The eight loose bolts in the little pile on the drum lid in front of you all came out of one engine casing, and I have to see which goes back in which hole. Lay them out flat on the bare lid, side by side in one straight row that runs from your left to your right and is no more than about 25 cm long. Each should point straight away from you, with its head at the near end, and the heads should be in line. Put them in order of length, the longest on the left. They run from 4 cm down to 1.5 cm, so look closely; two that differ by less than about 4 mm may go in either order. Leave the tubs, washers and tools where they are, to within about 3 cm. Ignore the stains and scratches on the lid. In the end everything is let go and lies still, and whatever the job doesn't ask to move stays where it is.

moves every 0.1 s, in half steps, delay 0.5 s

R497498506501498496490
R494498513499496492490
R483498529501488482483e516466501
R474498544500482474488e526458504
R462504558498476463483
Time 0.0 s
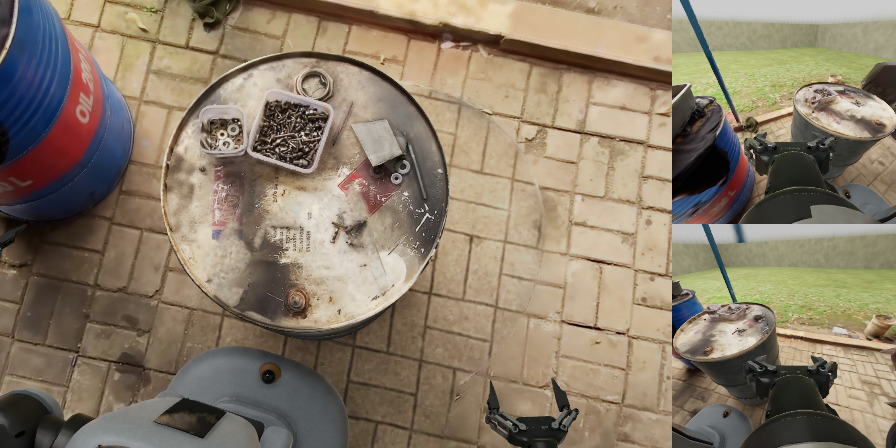C579 R572792241492558581600503508103e524752108 L352786312554558561576497435102e315756178

R455504573500470453488
R437508593499462445483
R431512606499458437488
R419514618498452431483
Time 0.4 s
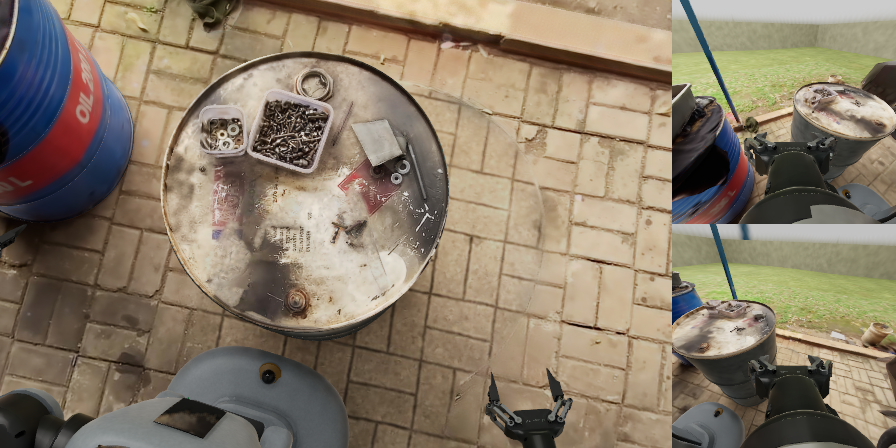C579 R571792245494558581599493512088e527749109 L352786312554558561576497435102e315756178

R414518621494450430488
R412524621492450430483
R414526621492450428488
R416532620490450427483
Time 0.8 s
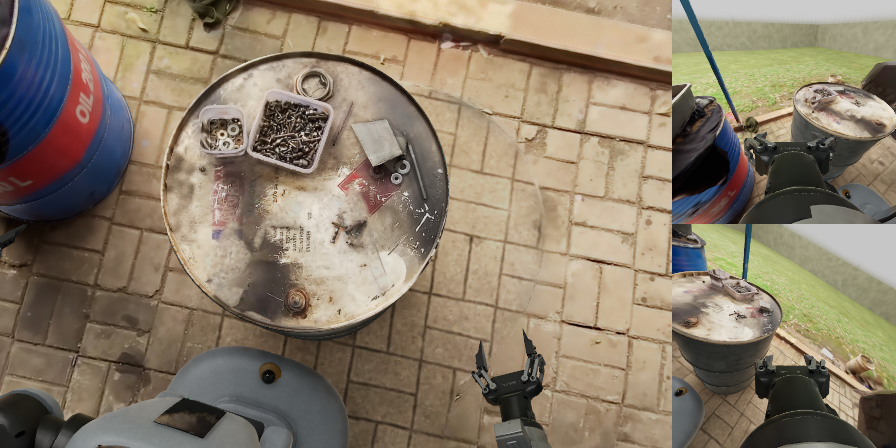C579 R565794260500561579585458532069e538745115 L352786312554558561576497435102e315756178

R416532620488450429489
R422538621486452429483
R424538623488454429488
R426544621486454429486e502466726
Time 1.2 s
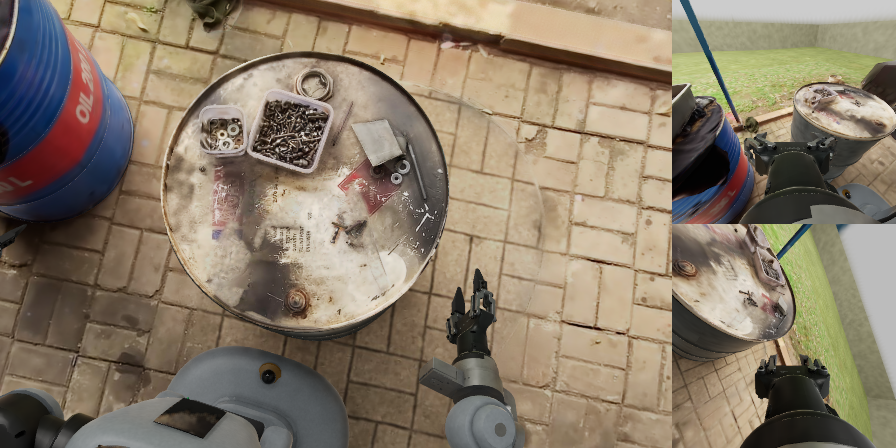C579 R555797281506562578544428554053e560739132 L352786312554558561576497435102e315756178

R431544620484454426492e474456721
R439540617484456428495
R440542611483460432500
R451536597486466441500
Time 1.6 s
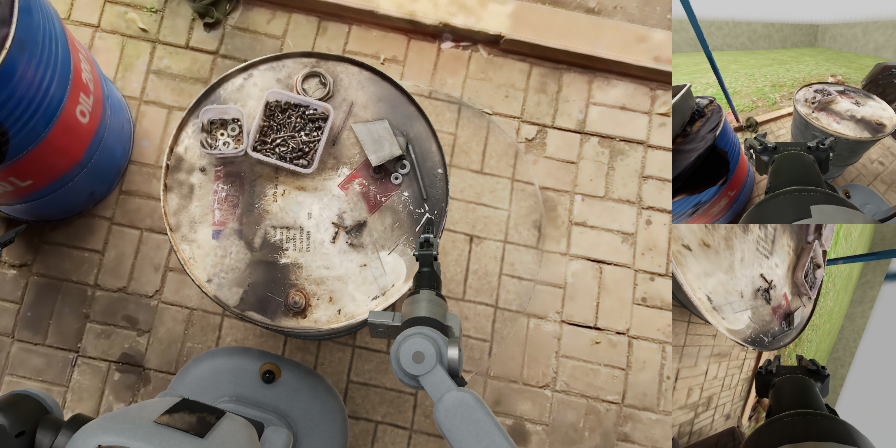C579 R542802305514562577480426564034e578737173 L352786312554558561576497435102e315756178

R459534586487470447500e429492616
R472528568489478458500e441500583
R474526554491482468500
R486520536494488479500
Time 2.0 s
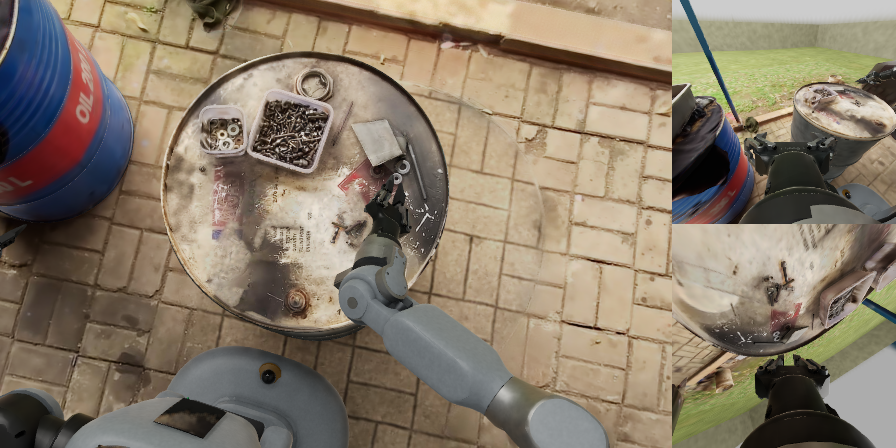C579 R527811332522561576424462553021e573730220 L352786312554558561576497435102e315756178

R494514523496494487500
R498508510499498494500
R500504502
hold
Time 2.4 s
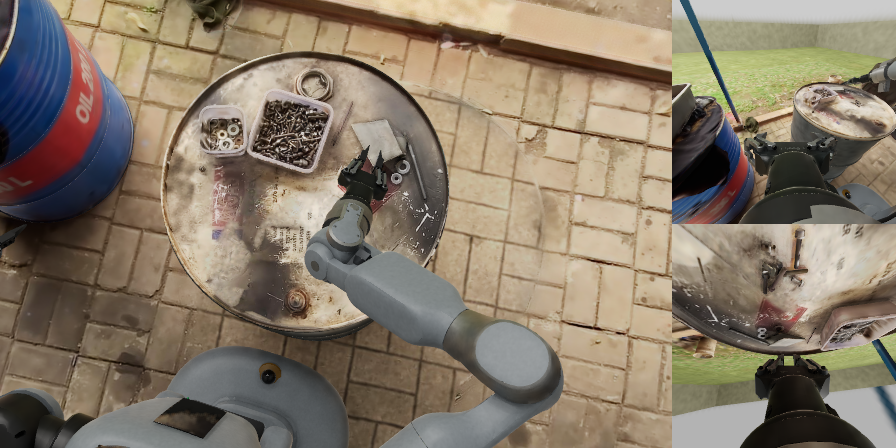C579 R520816347527559576408493539021e561727242 L352786312554558561576497435102e315756178

hold
hold
R495504485489500502500
R489506468481500507500
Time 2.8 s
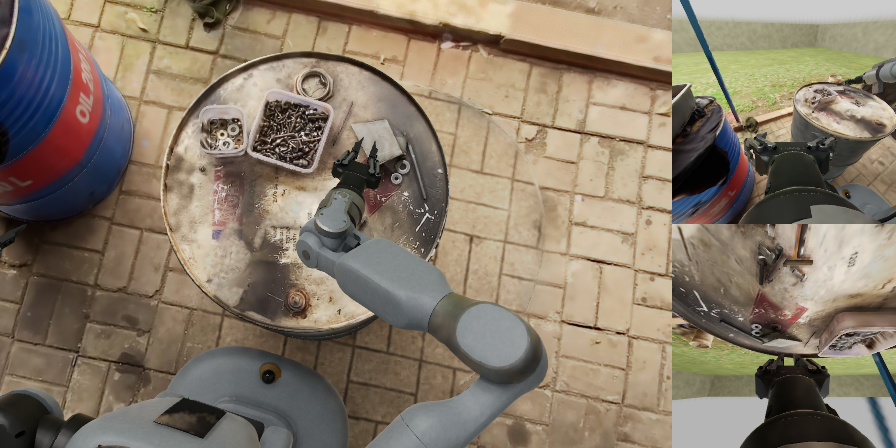C579 R517818353529559576406504533021e555727248 L352786312554558561576497435102e315756178

R473502434463502516500
R462508404443502523500
R453500396439502526500
R456500393437504526500
R459500397437504524500
R462502404439504522500
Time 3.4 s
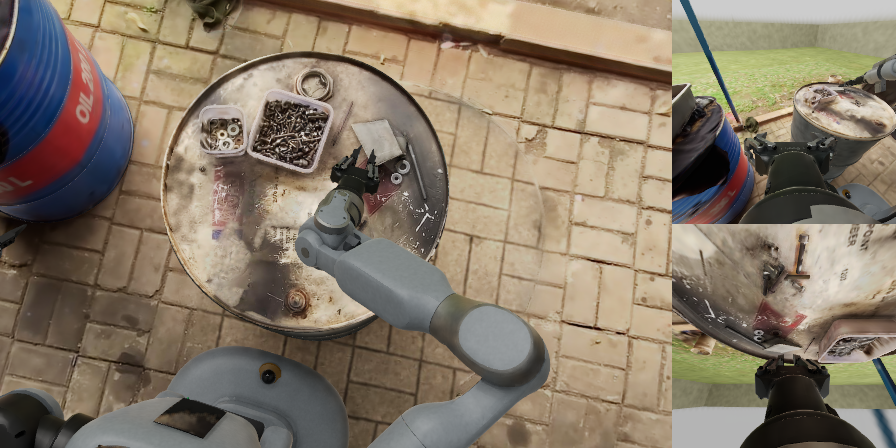C579 R516820349528565571406505533021e556726247 L352786312554558561576497435102e315756178

R472502436457504515500
R484502463474504510500
R491500482487502504500e491488507
Re493486503
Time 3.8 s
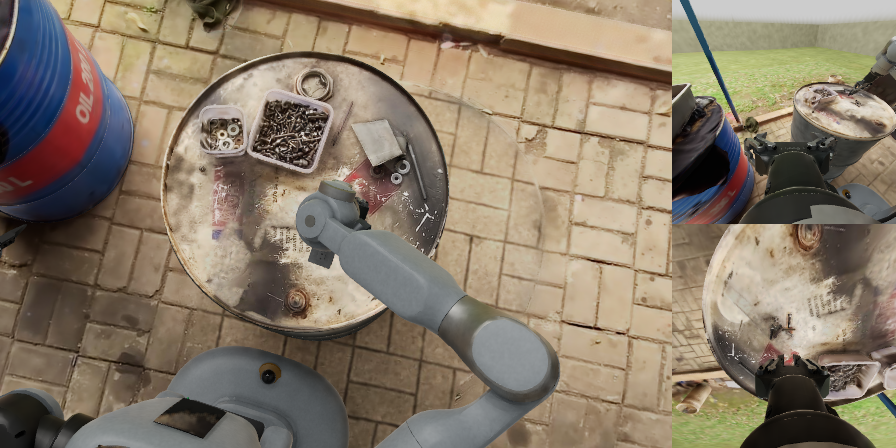C579 R507825324515594532406504533021e558721244 L352786312554558561576497435102e315756178

hold
hold
hold
hold
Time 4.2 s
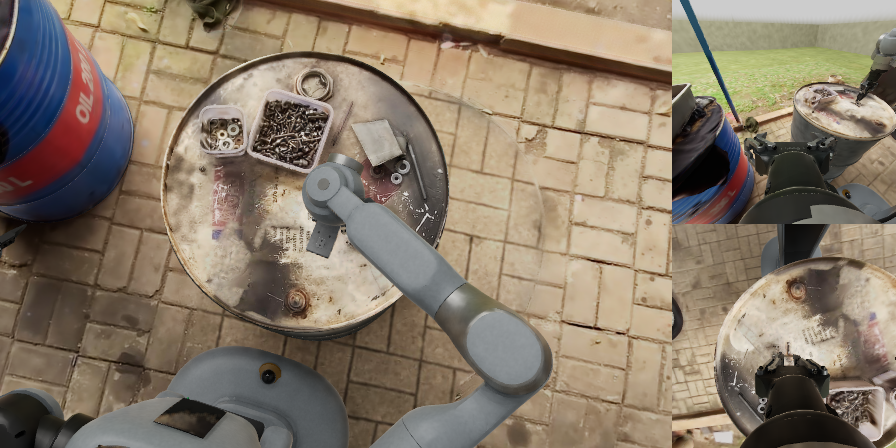C579 R501826308504600497406504535021e555720246 L352786312554558561576497435102e315756178

R498502498
R498506498
R499508496
R497510491
R497510491500498500500e496488499
R497512491e496486499
R499508494
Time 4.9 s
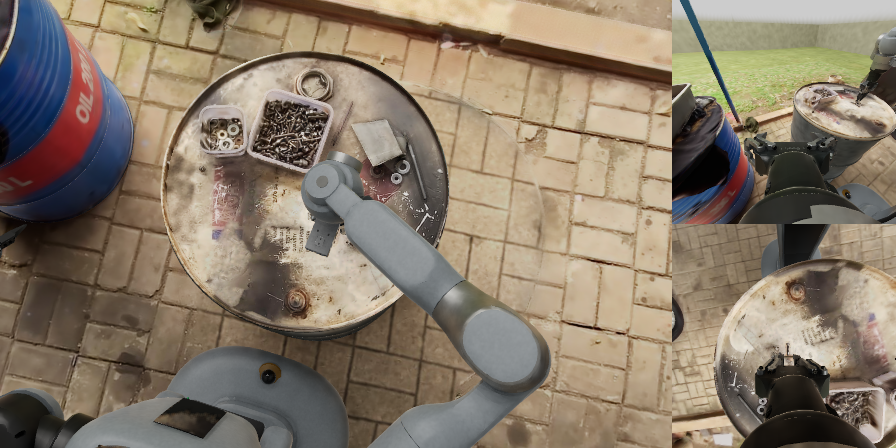C579 R500826308503600497406504535021e554719247 L352786312554558561576497435102e315756178

R497506493
R499508496
R498510498
R498512498
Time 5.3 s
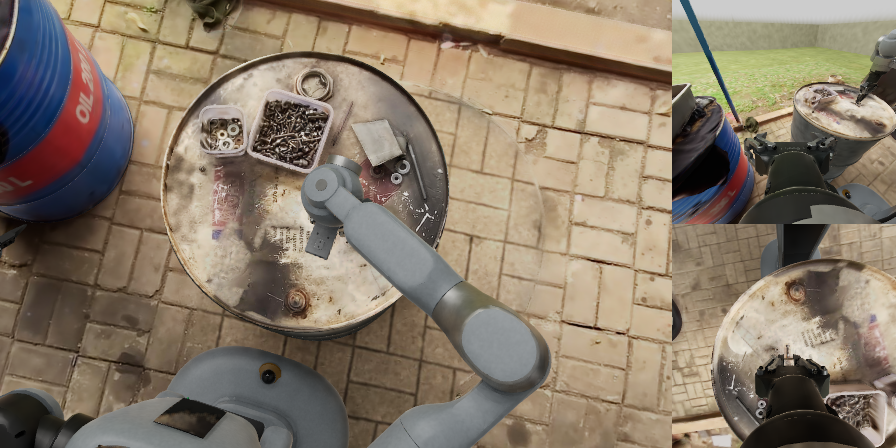C579 R500827307503600497406504534021e554719247 L352786312554558561576497435102e315756178

R500512498
R500512498
R500512500
R500512500
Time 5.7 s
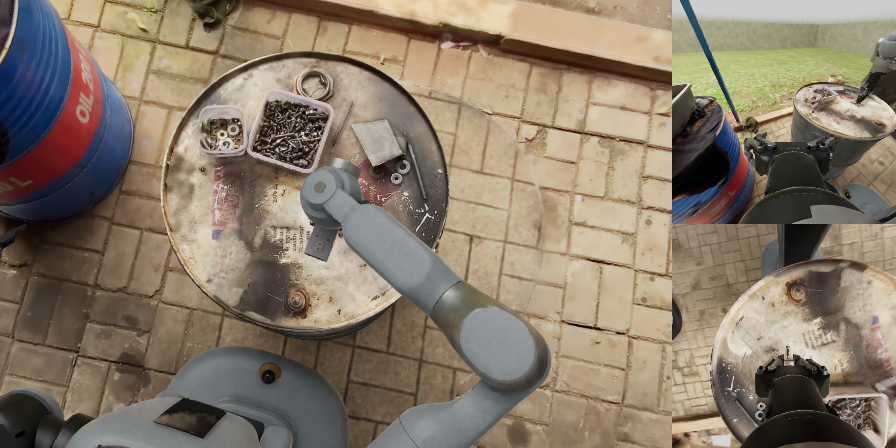C579 R499829306503600497406504534021e554718247 L352786312554558561576497435102e315756178

R502508500
R502506500
R502508500
R500510500
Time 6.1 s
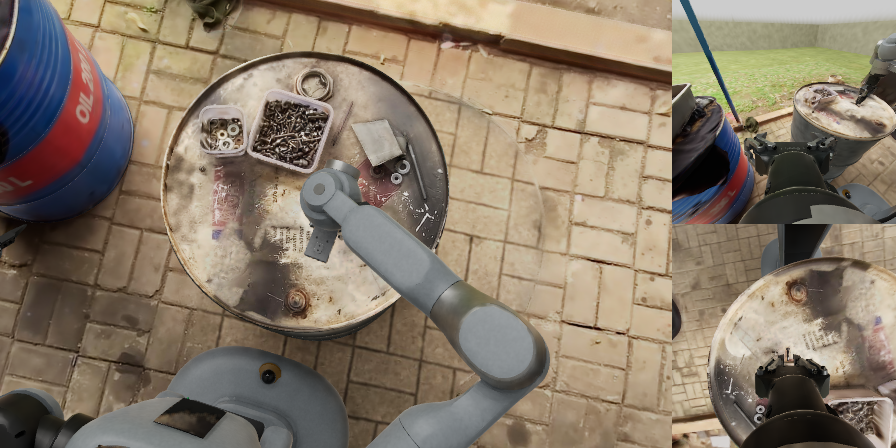C579 R499830306503600497406504534021e554719247 L352786312554558561576497435102e315756178

R500510500
R500508500
R502508500
R500500500
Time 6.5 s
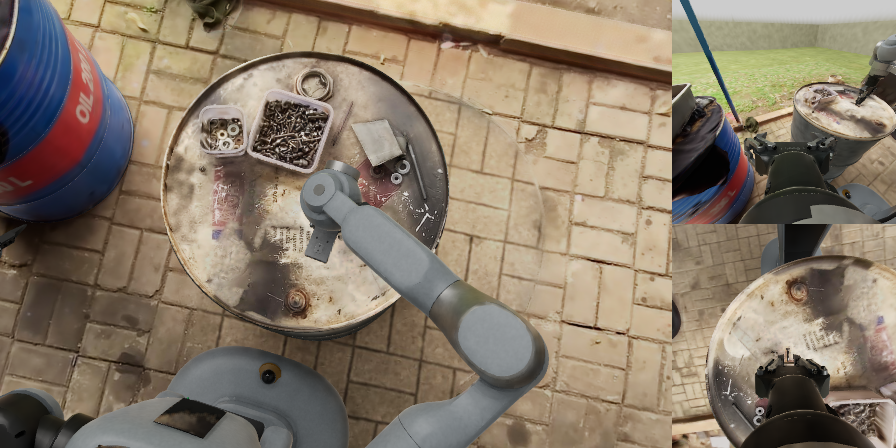C579 R499832306503600497406504534021e554720248 L352786312554558561576497435102e315756178

hold
hold
hold
R500500500500500500480
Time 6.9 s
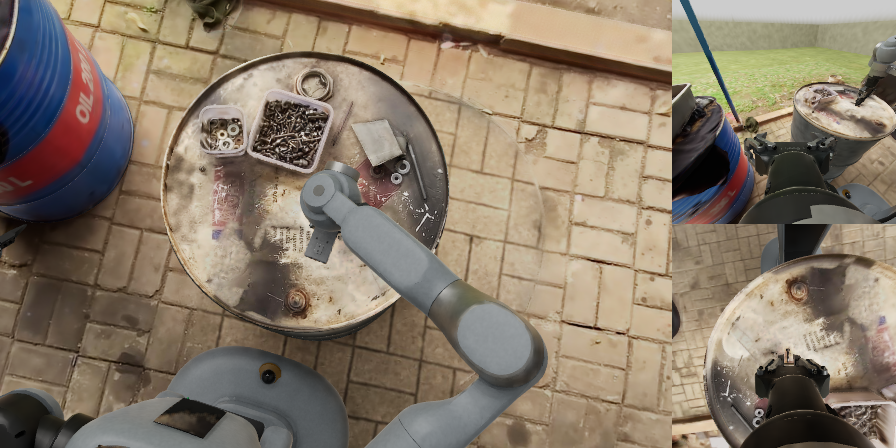C579 R499833306503600497406504534021e554720248 L352786312554558561576497435102e315756178

R500500500500500500480
R500500500500500500488
R500500500500500500492
R500500500500500500492
R500500500500500500492
R500496500
R500490500
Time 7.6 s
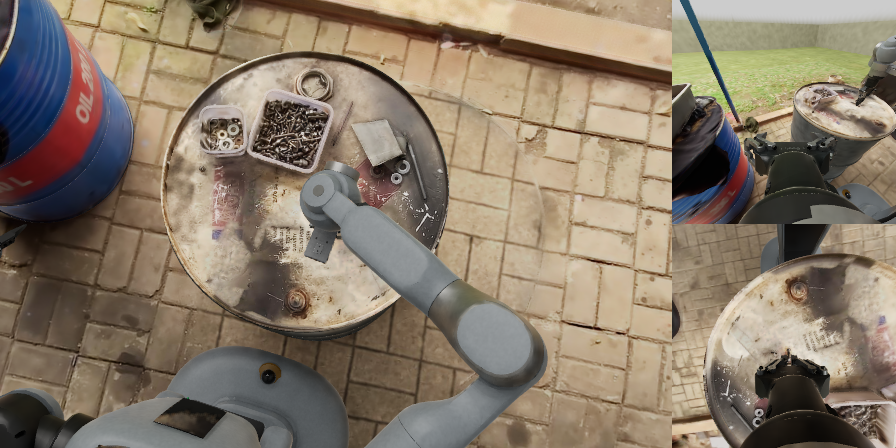C579 R499833306503600497406504534008e553720248 L352786312554558561576497435102e315756178

R500480500
R500472500
R477468490
R455470480502496500492
R421486464500492500492
R401500452500490500492
R412514456500490502492e460494534
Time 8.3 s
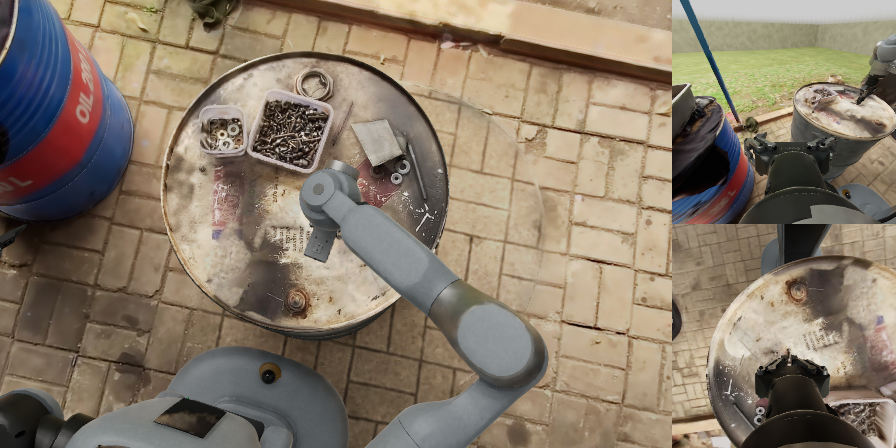C579 R499831306503600497406504534008e553719248 L352786312554558561576497435102e315756178

R429524463500492502492e467502529
R469526482
R487524492
R500518498
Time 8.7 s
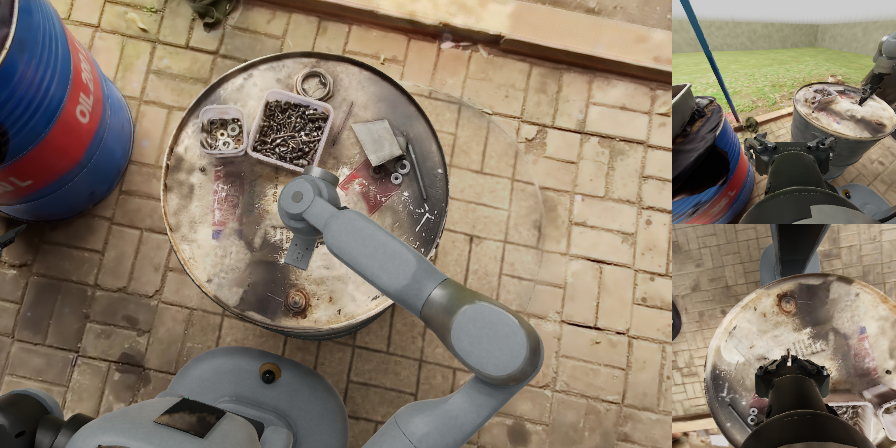C579 R491826302504600497406504533008e551716249 L352786312554558561576497435102e315756178

R500512500
R500506502
hold
hold
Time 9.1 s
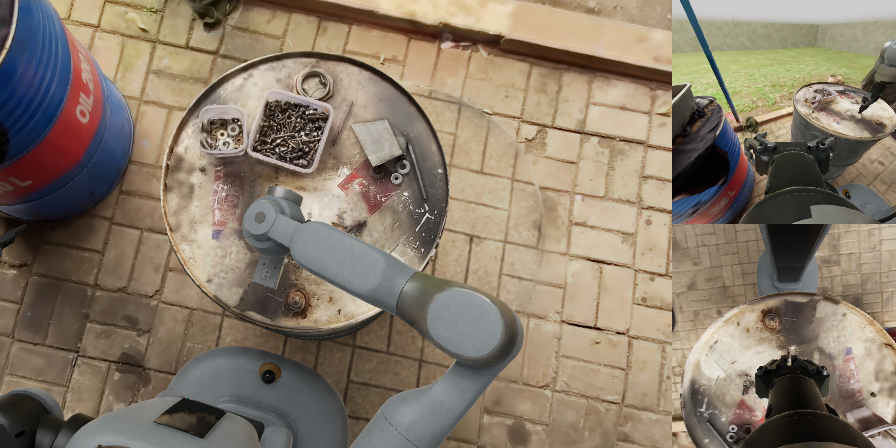C579 R477830296503600497404504528008e545717255 L352786312554558561576497435102e315756178

hold
R498500502500500500514
R498500500500500500512
R500500500500500500509
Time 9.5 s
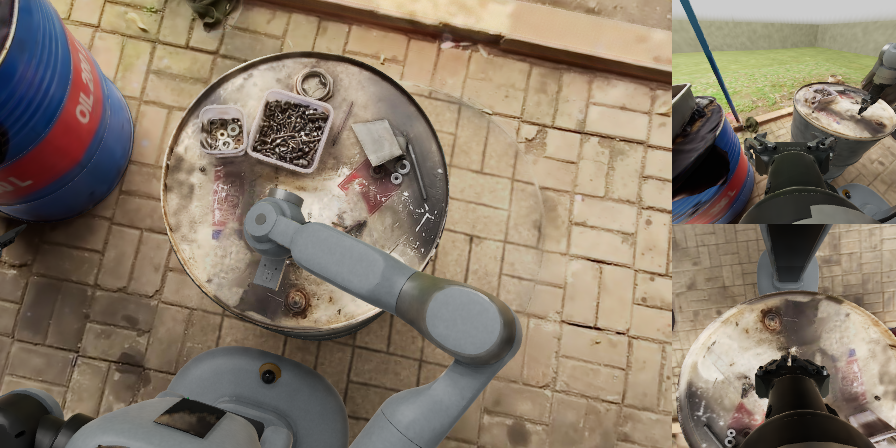C579 R478833296503600497404504528008e545718255 L352786312554558561576497435102e315756178

hold
hold
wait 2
R500490500
R500480500
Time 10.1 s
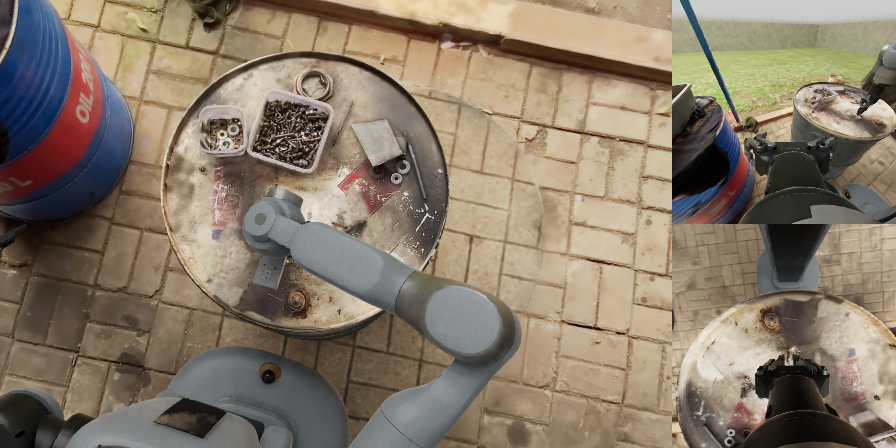C579 R477833296503600497404504528019e545718255 L352786312554558561576497435102e315756178

R517470505500506500500
R537468510500510500500
R572470520500520500500
R596472529500528500500
R610486531502532500506
R610498531502532500506
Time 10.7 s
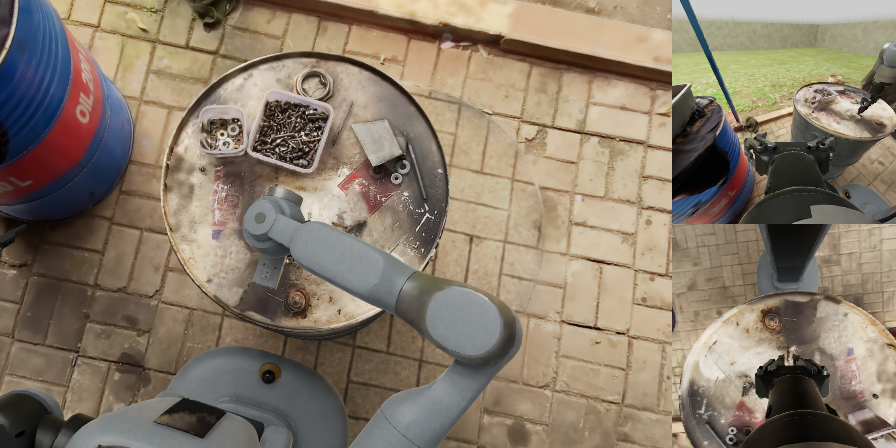C579 R477831296503600497404504529019e545717255 L352786312554558561576497435102e315756178

R585506523500524500500e523494472
R560510516500516500500e511494486
R529506509500508498500
R511502504
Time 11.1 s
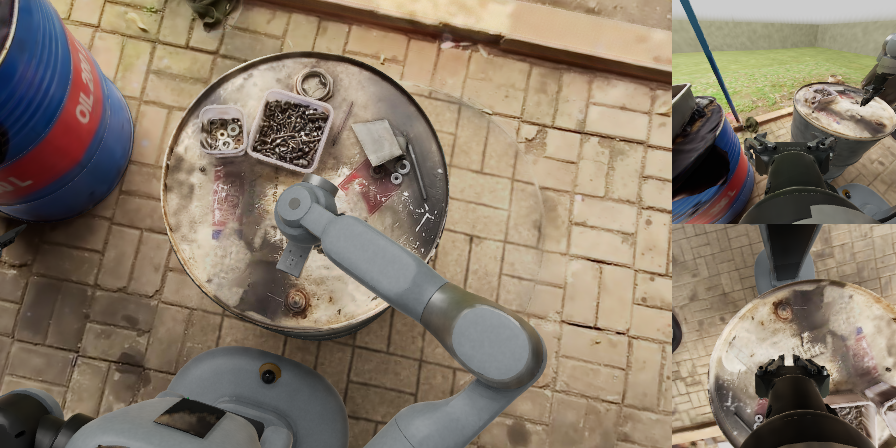C579 R492825299503600497410504543019e552714247 L352786312554558561576497435102e315756178

hold
hold
hold
R497506493
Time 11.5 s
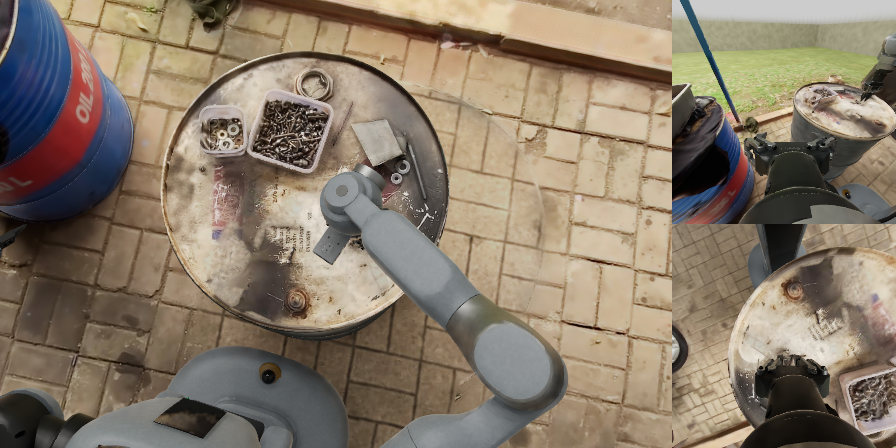C579 R507827303502600497417504556024e557714242 L352786312554558561576497435102e315756178

R492514486
R492522488
R495526493
R498522498
R498518500
R500512500
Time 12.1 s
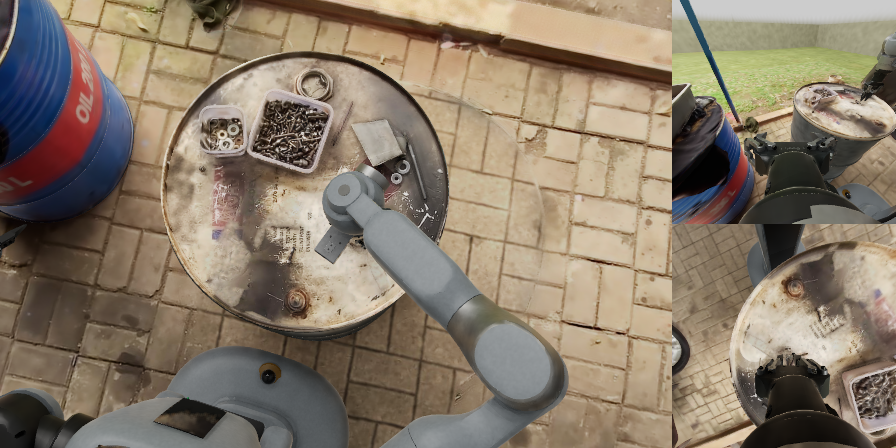C579 R508827303503600497418504557024e558714242 L352786312554558561576497435102e315756178

R500510500
R500504500500500502476
R500502500500500502476
R498502500500500500485
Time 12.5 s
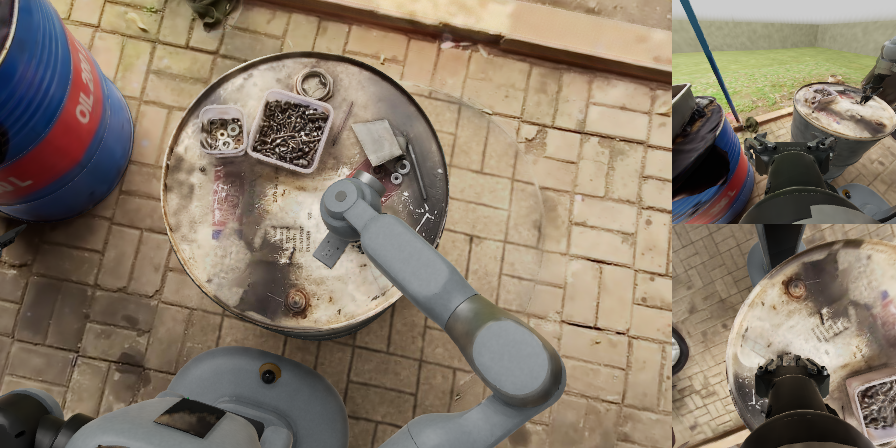C579 R507831301503600497418504557024e558716242 L352786312554558561576497435102e315756178

R498502500500500500486
R498502500500500500486
hold
hold
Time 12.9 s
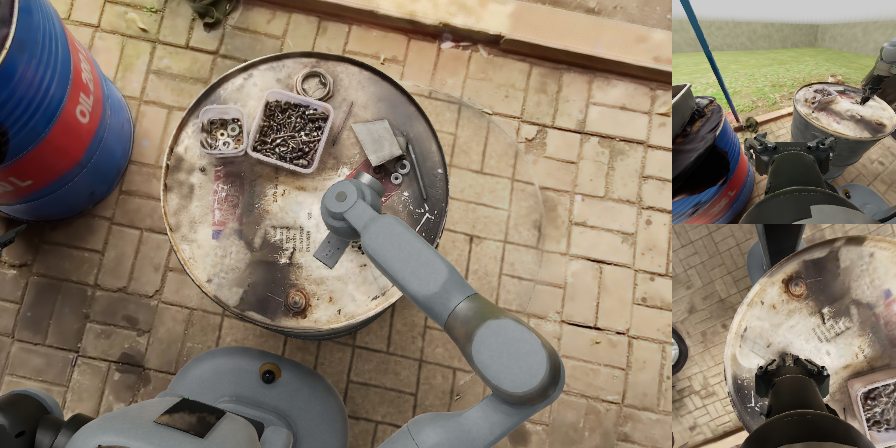C579 R507833301503600496418504557015e557717243 L352786312554558561576497435102e315756178

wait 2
R500496500
R500490500
R500480500
R500470500
R500470498500488500490
R503476494500478500490
R505482483502456500490
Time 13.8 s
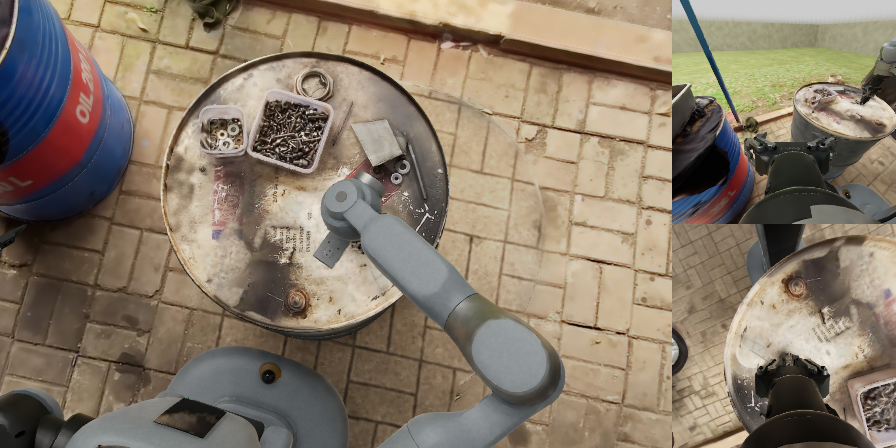C579 R507833302502600496418504557015e557716243 L352786312554558561576497435102e315756178

R506484475502434500490
R506488465500414500490
R507492461500402500490
R505494458498400502490
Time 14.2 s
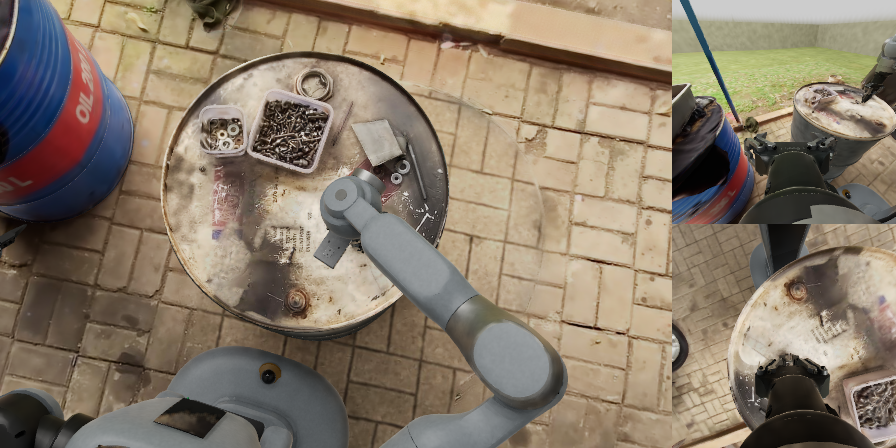C579 R507828301503600496415504552015e558715241 L352786312554558561576497435102e315756178

R514496456498400498490e377310509
R532498447499382492490e401352499
R541504428495366491490e440402482
R534510421491370492490e454430484
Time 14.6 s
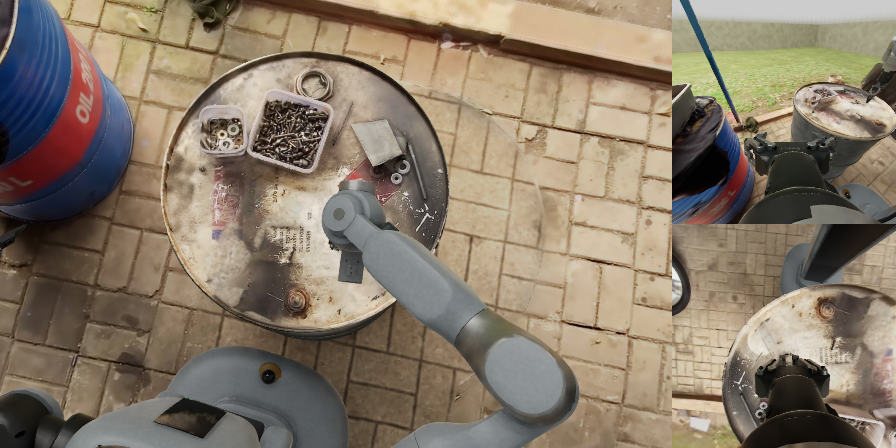C579 R508826298504600499400504500015e559711237 L352786312554558561576497435102e315756178

R530514418489374492490e451438490
R526514429489402492490e452450498
R522512445491434492490e461464501
R512512478497476495490
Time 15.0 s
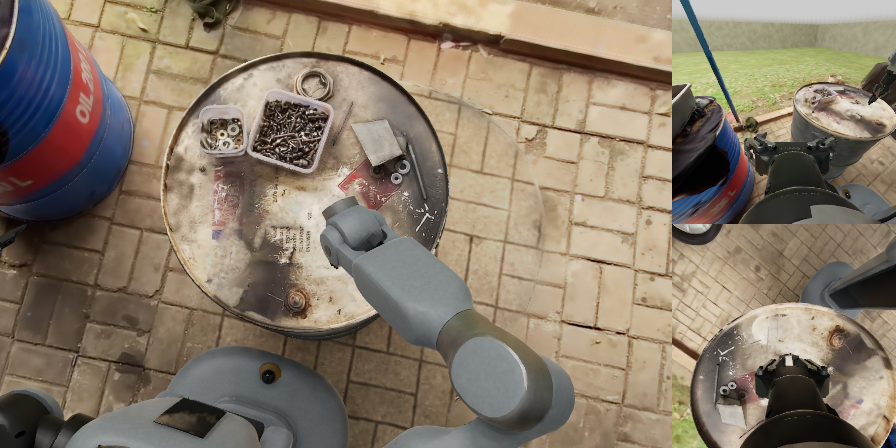C579 R506827297502600506415504447015e549692238 L352786312554558561576497435102e315756178

R503516496
R500516500
R500510502
R501504506
